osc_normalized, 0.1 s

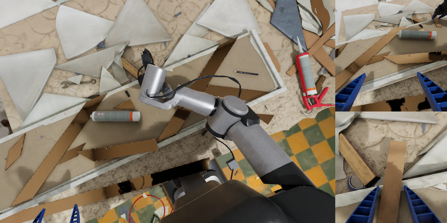R 574 -97 78, 46 -14 -88, -28 -96 0, 50. L 243 416 275, 76 -30 -58, -38 -93 -1, 102. Camera 313 -40 795, 9 -5 -100, -49 -87 0

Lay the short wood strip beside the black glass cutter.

[0.000, 0.003, 0.000, 0.002, -0.011, -0.001, 0.88, 0.000, 0.000, 0.000, 0.000, 0.000, 0.000, -1.00]
